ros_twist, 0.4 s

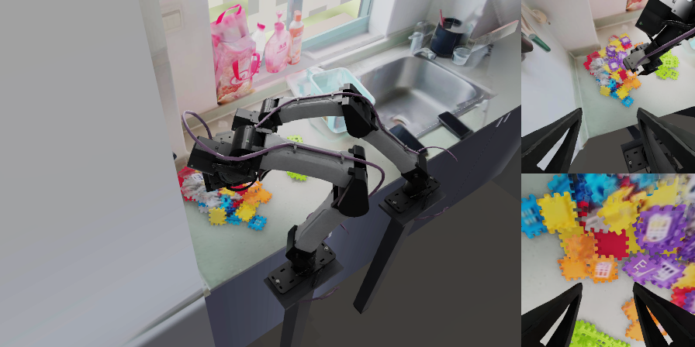R 352 151 63, 0 26 -97, 99 16 4, 67. L 219 328 297, 58 -18 -79, -30 -95 0, 72. Camera -376 655 1093, 52 -38 -76, -58 -81 1

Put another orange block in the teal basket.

right_twist: {linear: {x: 0.001, y: 0.000, z: -0.001}, angular: {x: -0.01, y: 0.01, z: 0.01}}
right_gripper: {position: 0.068}
left_twist: {linear: {x: 0.000, y: 0.000, z: 0.000}, angular: {x: 0.00, y: 0.00, z: 0.00}}
left_gripper: {position: 0.072}
